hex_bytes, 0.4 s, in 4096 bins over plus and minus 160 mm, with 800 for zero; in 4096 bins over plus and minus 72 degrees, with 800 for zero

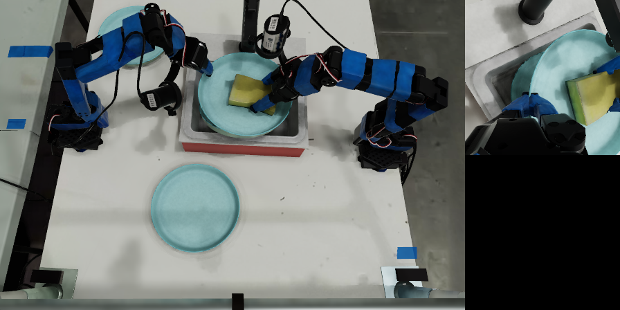R 64 532 321, -63 76 17, 28 1 96, 43. L -35 519 358, 47 88 10, 79 -37 -49, 2. Camera 669, 1 94 34, 100 -1 0

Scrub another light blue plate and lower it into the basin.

7E27437EE8078027FAA417FA8058007F37F3822FFF
